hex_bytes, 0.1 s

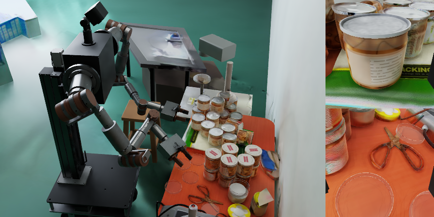R 117 1216 1295, 67 42 -61, -63 -12 -77, 72. L 141 1231 1717, 95 17 -27, -27 0 -96, 72. Camera 1330, 0 56 83, 100 0 0

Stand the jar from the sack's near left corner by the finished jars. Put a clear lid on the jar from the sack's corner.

76A7897A191B91380C000800800800800800800000
